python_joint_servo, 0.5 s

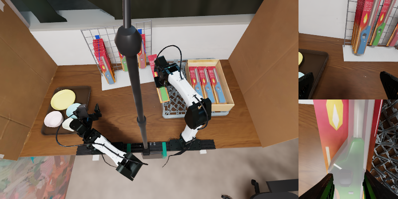R joints 25 94 92 -67 4 9, 350 -111 228, 36 8 -93, 23 -97 1, 36. L joints 53 20 8 -1 50 2, 223 337 200, 99 6 -13, 7 -99 12, 91. Camera -186 -19 976, 49 -1 -87, -4 -100 -1
right.servo_j([0.428, 1.647, 1.613, -1.164, 0.070, 0.163])
right.gripper.move(0.036)
left.servo_j([0.923, 0.341, 0.139, -0.021, 0.879, 0.032])
left.gripper.move(0.091)

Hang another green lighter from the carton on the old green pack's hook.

right.servo_j([0.608, 1.609, 1.409, -0.846, 0.219, 0.277])
right.gripper.move(0.000)
